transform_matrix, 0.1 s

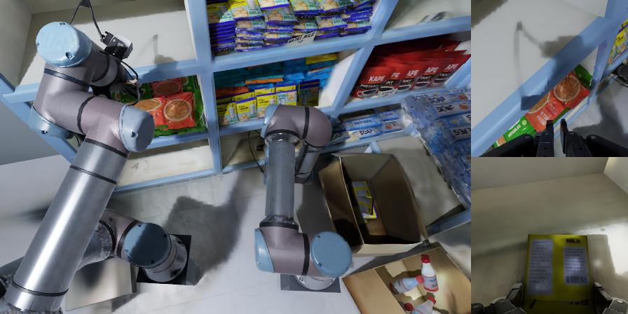R 658 -141 9, 58 1 -81, 0 -100 -1, 87. L 375 316 751, 47 1 -88, -43 -87 -24, 12. Camera -155 -2 1346, 48 3 -87, 5 -100 0
right matrix: 0.812 0.002 0.584 0.658 -0.003 -1.000 0.008 -0.141 0.584 -0.008 -0.812 0.009; gripper: 0.087
left matrix: 0.768 -0.434 0.470 0.375 -0.498 -0.867 0.013 0.316 0.402 -0.244 -0.882 0.751; gripper: 0.012

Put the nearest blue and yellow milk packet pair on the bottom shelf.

right matrix: 0.811 0.001 0.585 0.658 -0.003 -1.000 0.007 -0.141 0.585 -0.008 -0.811 0.009; gripper: 0.088
left matrix: 0.769 -0.433 0.470 0.375 -0.497 -0.868 0.013 0.316 0.402 -0.244 -0.882 0.752; gripper: 0.011
